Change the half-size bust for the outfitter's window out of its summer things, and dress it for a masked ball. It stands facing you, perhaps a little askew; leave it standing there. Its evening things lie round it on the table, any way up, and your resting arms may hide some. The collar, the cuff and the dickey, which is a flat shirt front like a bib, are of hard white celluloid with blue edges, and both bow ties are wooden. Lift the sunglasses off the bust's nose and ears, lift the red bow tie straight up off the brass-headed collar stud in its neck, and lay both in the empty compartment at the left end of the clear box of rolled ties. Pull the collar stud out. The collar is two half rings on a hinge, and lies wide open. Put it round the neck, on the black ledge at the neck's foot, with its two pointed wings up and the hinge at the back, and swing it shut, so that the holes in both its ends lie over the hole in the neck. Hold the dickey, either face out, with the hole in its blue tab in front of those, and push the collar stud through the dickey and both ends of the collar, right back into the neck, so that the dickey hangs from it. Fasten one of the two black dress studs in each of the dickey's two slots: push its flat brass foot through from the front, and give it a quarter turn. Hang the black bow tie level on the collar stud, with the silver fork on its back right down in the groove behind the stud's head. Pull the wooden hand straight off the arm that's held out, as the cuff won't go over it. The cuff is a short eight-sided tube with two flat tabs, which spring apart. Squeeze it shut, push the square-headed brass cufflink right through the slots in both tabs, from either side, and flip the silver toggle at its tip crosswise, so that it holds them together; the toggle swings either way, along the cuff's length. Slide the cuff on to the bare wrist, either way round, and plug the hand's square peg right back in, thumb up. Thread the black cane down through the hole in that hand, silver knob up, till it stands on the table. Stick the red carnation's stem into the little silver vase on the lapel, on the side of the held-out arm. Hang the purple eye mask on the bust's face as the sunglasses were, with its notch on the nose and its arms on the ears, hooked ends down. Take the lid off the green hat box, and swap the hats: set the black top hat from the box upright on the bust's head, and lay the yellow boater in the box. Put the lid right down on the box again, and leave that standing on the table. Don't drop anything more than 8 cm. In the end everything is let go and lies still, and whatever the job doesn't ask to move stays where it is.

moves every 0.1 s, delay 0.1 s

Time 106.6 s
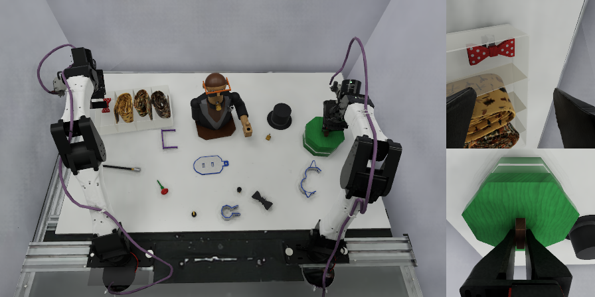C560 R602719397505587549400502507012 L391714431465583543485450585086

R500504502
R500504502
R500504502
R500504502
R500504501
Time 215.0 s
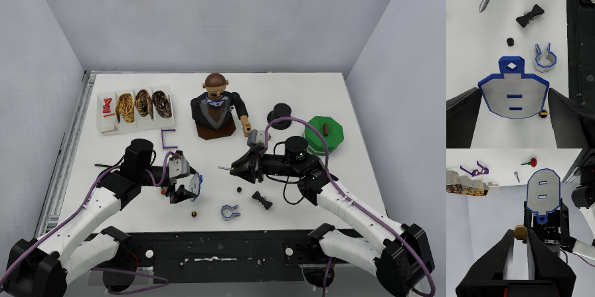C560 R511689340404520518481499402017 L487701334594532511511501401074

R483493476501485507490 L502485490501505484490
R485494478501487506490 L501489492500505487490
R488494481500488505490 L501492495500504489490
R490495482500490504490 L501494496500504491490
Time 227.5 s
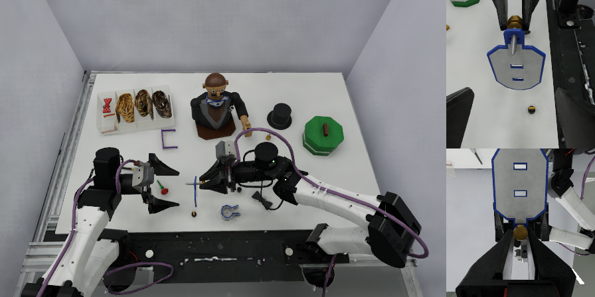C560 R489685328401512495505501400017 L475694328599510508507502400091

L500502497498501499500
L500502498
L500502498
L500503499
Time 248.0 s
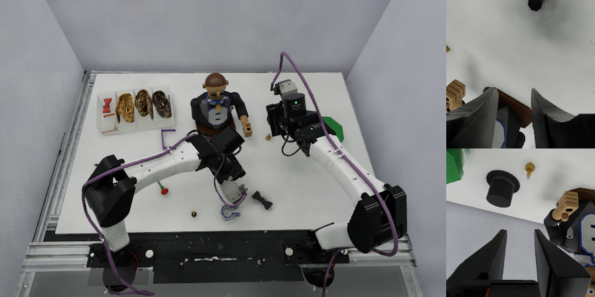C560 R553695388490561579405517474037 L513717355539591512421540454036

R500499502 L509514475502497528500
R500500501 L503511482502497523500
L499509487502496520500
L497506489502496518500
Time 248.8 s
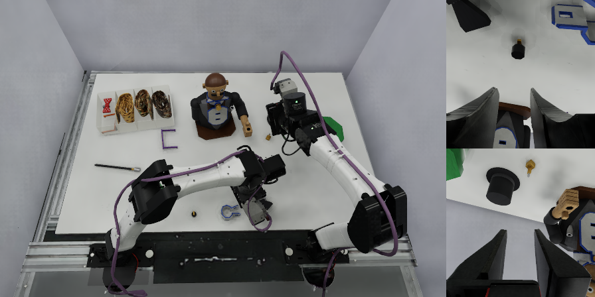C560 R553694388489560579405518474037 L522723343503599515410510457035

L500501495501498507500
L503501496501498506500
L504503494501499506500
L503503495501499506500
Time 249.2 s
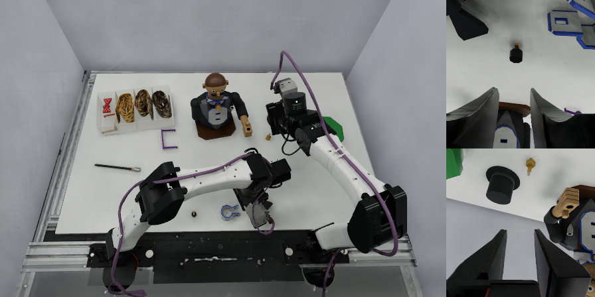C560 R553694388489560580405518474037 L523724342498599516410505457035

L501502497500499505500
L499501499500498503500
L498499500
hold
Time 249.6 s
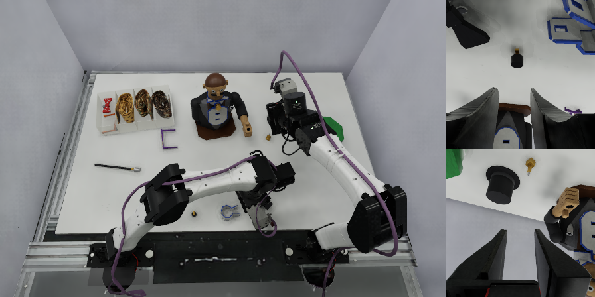C560 R553694388489560580405518474037 L524725341495599516410503457035

hold
hold
hold
hold
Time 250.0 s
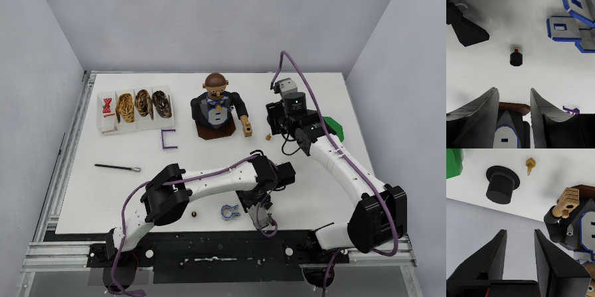C560 R553694388489560580405518474037 L523724341494599516410502456035

hold
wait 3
L502504501
L502508502
L502514504
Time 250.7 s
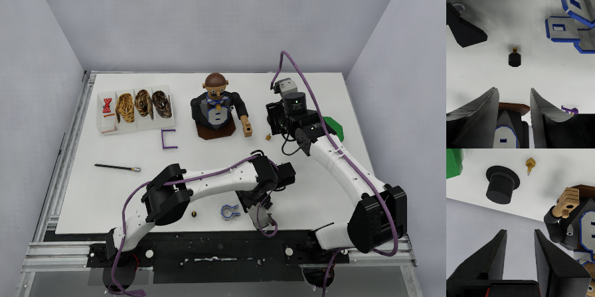C560 R553694388489560580405518474037 L523725341493599516411501455035

L501519505501499499500
L501517504
L500519503
L500519503
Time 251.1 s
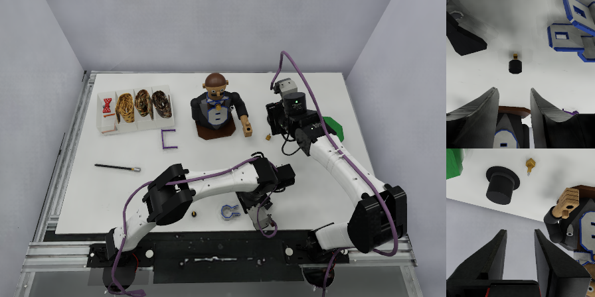C560 R553694388489560580405518474037 L523728341493598516411501455035

L499519503
L498519502
L497518502
L497518502
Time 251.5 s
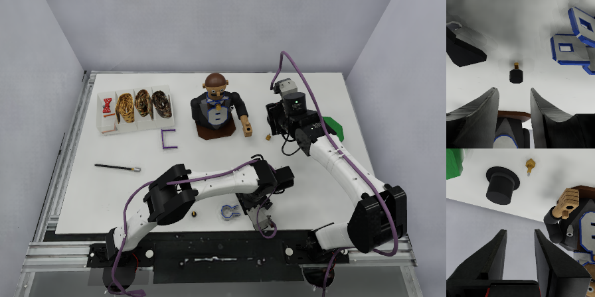C560 R553694388489560579405518474037 L524731341493598516411501455035

L497517502
L498514503
L497511503499500501500
L496509502
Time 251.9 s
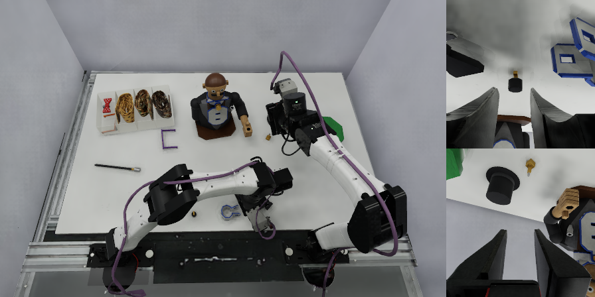C560 R553694388489560579405518474037 L523734341493598516411501455035

L496508502
L497506503
L498505503
L498506503
L498505502500500500465
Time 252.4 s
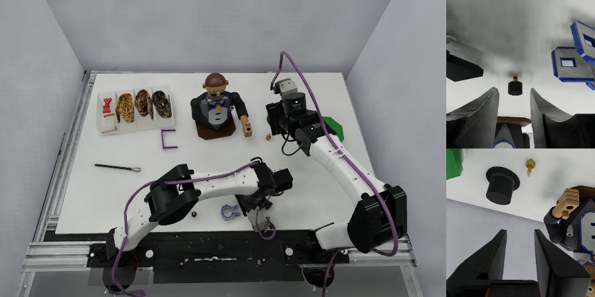C560 R553694388489560579405518474037 L523735341493598516411501455035

L497505501500500500465
L498504500500500500478
L498503499499500500485
L498503498498500500485
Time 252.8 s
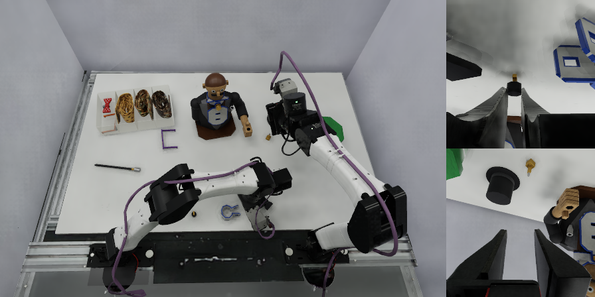C560 R553694388489560579405518474037 L523735343492598518411501455015

L499503498498500500485
L498503498
L499503498
L499503498
L499503498
L498503498
L499503498
L498503498
L498503498
L499503498
L499503498
L499503498
L499503498
L499503498
L498499498
L496494497
L496487497
L496480497498500501490
L498472498
L500463498499500499490
L504464500
L504470500
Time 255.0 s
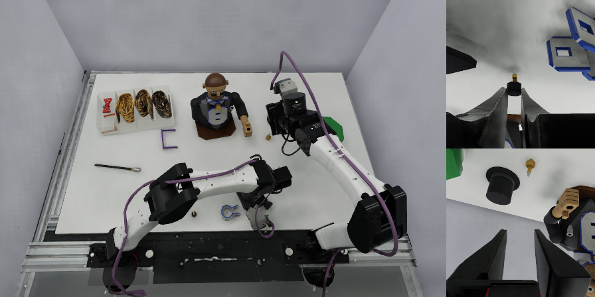C560 R553694388489560579405518474037 L522733342491598516411499454015

L502476499
L502477499
L504477500501501497490
L504477500501501497490
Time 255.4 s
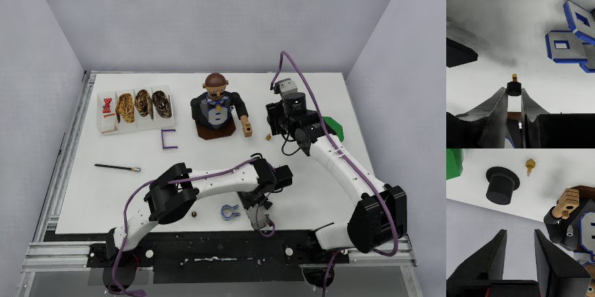C560 R553694388489560579405518474037 L522731342490598515411498454015

L505479500502501497490
L503483500502501497490
L502488500
L502494499
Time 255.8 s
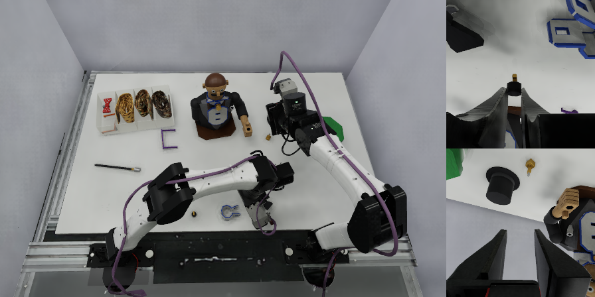C560 R553694388489560579405518474037 L522727342492598516411500454015

L502499499
L501503499
L501503500
L500503500
L500503500
L500503501
L500503501
L500503501
L500503500
L500503500
L500503501500498499490
L499503502501495498490
L499503505502492495490
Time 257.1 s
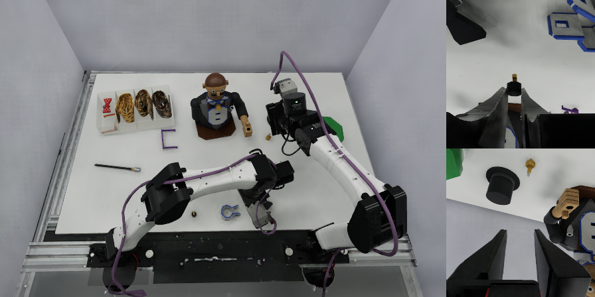C560 R553694388489560579405518474037 L523725342493598516411502455015

L499502506503489494490
L498498511505484490490
L498493516507479486490
L495490521509475483490
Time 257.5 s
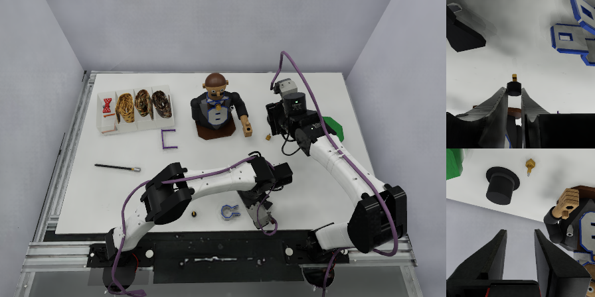C560 R553694388489560579405518474037 L522728343495598517414505449015

L495489524510473482490
L496491525510472481490
L497492525510472481490
L497494524510472481490
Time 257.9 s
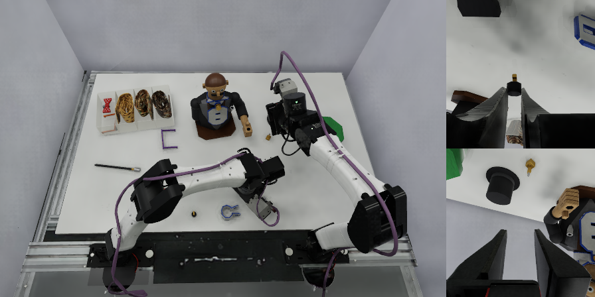C560 R553694388489560579405518474037 L519727347504597524429519432015

L498493524510472480490
L499493524510471479490
L500492525510471478490
L502492525510472478490
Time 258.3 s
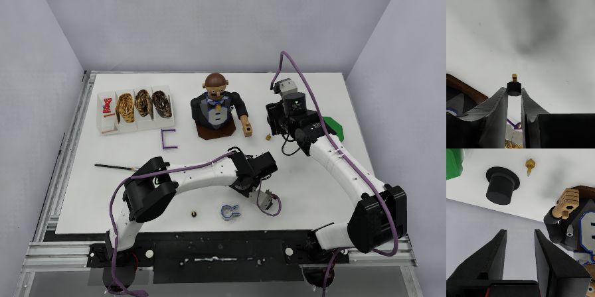C560 R553694388489560579405518474037 L516728352510594532450532420015

L502492525509472478490
L503492525509472477490
L504493525508472477490
L504493525508472476490
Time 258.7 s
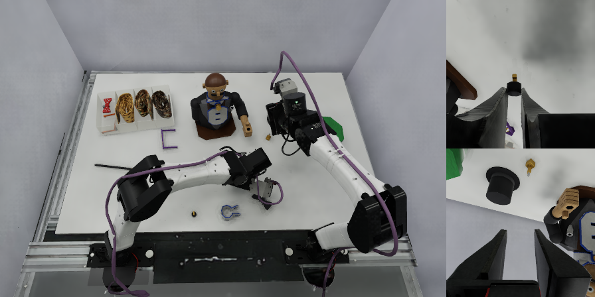C560 R553694388489560579405518474037 L515728356515591539472542414015

L506492525508473475490
L506492524509473474490
L507491524509473474490
L507490525509473473490
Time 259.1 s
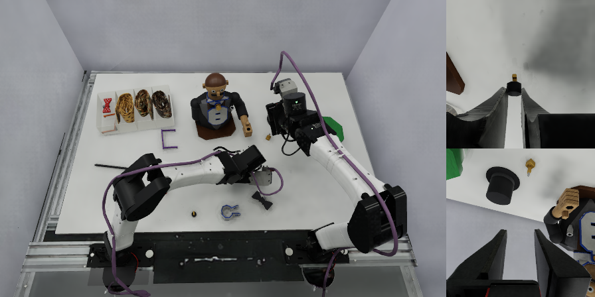C560 R553694388489560579405518474037 L514730361521585548502549413015

L508489526508473473490
L507488526508473472490
L507487526508473471490
L507486525508474471490
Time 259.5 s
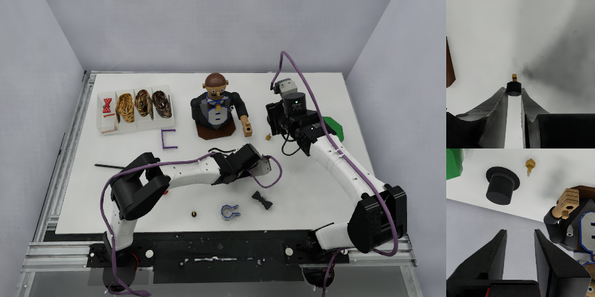C560 R553694388489560579405518474037 L514732365524579556530549418015

L507485525508475471490
L507484526508475470490
L506483526508475470490
L506482526507475469490
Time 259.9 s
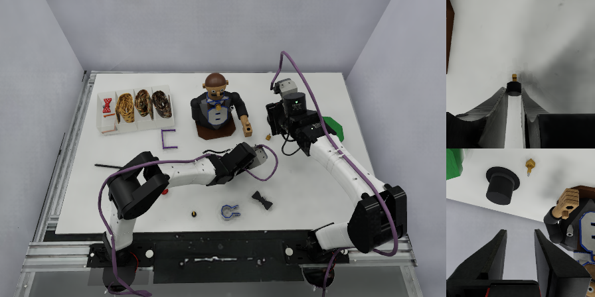C560 R553694388489560579405518474037 L513733368527572564555543428015

L506481526508476469490
L507481522507481475490
L506480520507483476490
L506479520507483476490
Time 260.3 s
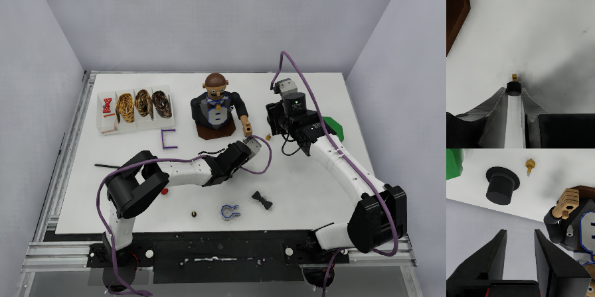C560 R553694388489560579405518474037 L513733372528565570574533441015

L504481519507484477490
L501483520506483477490
L499483520506483477490
L499483518506485479490
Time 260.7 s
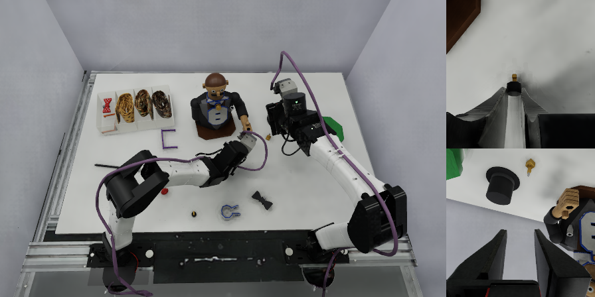C560 R553694388489560579405518474037 L514732374528561574583524449015

L500482516506488484490
L503481514506491487490
L504480512506493489490
L503482511505494491490
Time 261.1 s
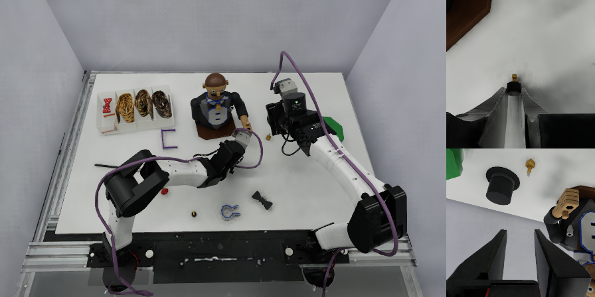C560 R553694388489560579405518474037 L513733376528557577589515457015

L503483511505495492490
L502485509505496494490
L501489507503497496490
L500494504502499498490
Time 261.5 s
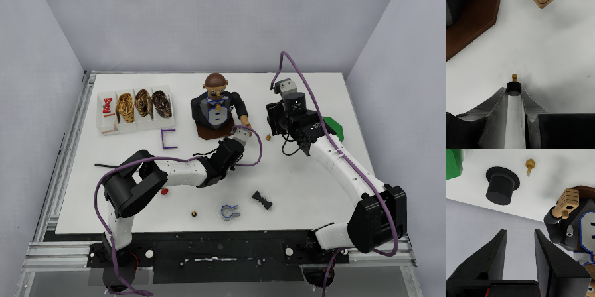C560 R553694388489560579405518474037 L514729378528553580591511461015

hold
hold
L500502499
L500502499
